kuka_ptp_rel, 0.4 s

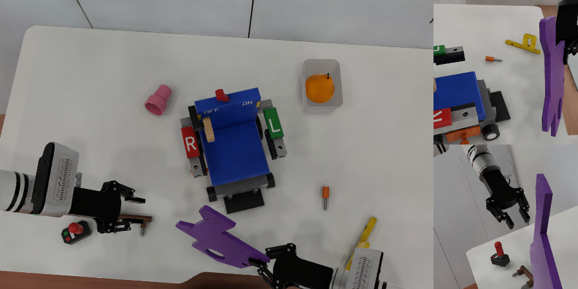R joints -24 108 -104 -94 -81 -70 90, 187 -53 142, 28 89 -35, 89 -38 -25, 8. L joints -14 -89 86 85 89 95 -99, 266 167 177, -2 -71 -71, -100 3 0, 32. Camera 160 18 920, 30 1 -95, 2 -100 0

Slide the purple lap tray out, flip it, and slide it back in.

R: PTP_REL {A1 -1.97, A2 6.34, A3 0.54, A4 20.50, A5 13.72, A6 -3.45, A7 14.26}
R: GRIP(0.0)
L: PTP_REL {A1 0.08, A2 0.11, A3 -0.01, A4 0.13, A5 -0.10, A6 0.07, A7 -0.13}
L: GRIP(32.2)
